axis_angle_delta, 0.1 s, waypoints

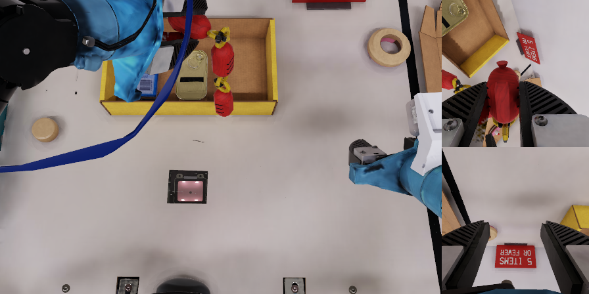R 275 -267 289, 54 3 -84, -6 100 0, 60. L 392 11 425, 52 -48 -70, 67 -28 69, 28. Camera 122 -29 834, 27 1 -96, 0 -100 -1

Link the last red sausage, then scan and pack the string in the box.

right position: 0.0 0.0 0.0; rotation: 0.57 -0.36 0.74 0.5; gripper: 6.0
left position: 5.0 -2.3 -0.4; rotation: -0.55 -0.13 0.83 6.6; gripper: 0.0
